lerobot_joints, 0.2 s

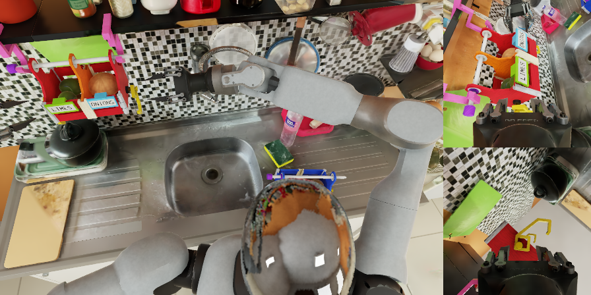R joints -123 -84 104 81 -104 -12 25, 422 345 567, -4 97 -25, -68 -21 -70, 48. L joints 0 40 14 -77 -63 -32 85, 276 595 611, 82 -39 -41, -50 -16 -85, 43. Camera -108 80 1127, 54 7 -84, 12 -99 0
{"right_j1.pos": -122.9, "right_j2.pos": -83.8, "right_j3.pos": 104.4, "right_j4.pos": 80.9, "right_j5.pos": -103.6, "right_j6.pos": -12.2, "right_j7.pos": 24.7, "right_grip.pos": 47, "left_j1.pos": 0.0, "left_j2.pos": 40.5, "left_j3.pos": 13.9, "left_j4.pos": -76.6, "left_j5.pos": -62.6, "left_j6.pos": -31.8, "left_j7.pos": 84.7, "left_grip.pos": 42}

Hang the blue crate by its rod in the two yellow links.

{"right_j1.pos": -120.0, "right_j2.pos": -74.2, "right_j3.pos": 103.1, "right_j4.pos": 91.1, "right_j5.pos": -100.4, "right_j6.pos": -6.6, "right_j7.pos": 23.4, "right_grip.pos": 49, "left_j1.pos": 2.5, "left_j2.pos": 47.5, "left_j3.pos": 10.5, "left_j4.pos": -86.6, "left_j5.pos": -65.9, "left_j6.pos": -26.5, "left_j7.pos": 82.9, "left_grip.pos": 26}
